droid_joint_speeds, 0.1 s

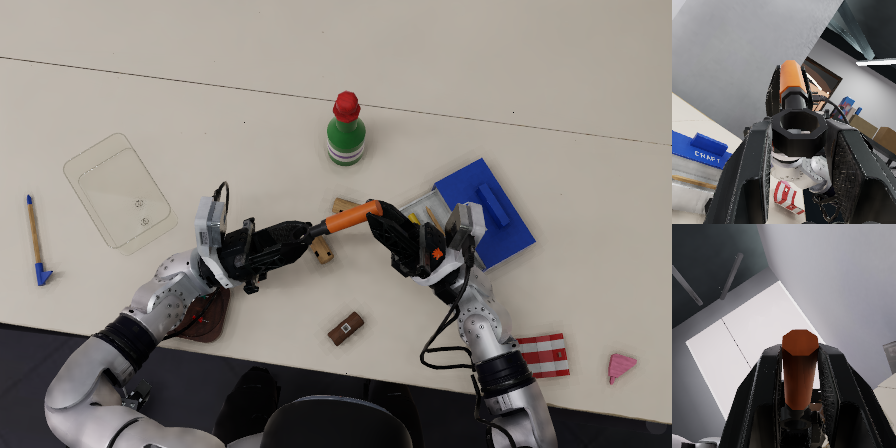R joints -29 -28 26 4 85 5 49, 305 -8 209, 33 74 58, 84 5 -55, 19. L joints -23 55 -40 1 -97 -7 -60, 274 74 172, 33 -85 40, -83 -6 55, 28. Camera 88 7 970, 25 3 -97, 14 -99 0

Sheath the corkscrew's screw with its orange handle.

[0.01, 0.00, -0.06, 0.00, -0.01, 0.00, 0.01, 1.00, 0.02, 0.01, 0.01, -0.07, 0.01, -0.01, 0.06, 0.47]
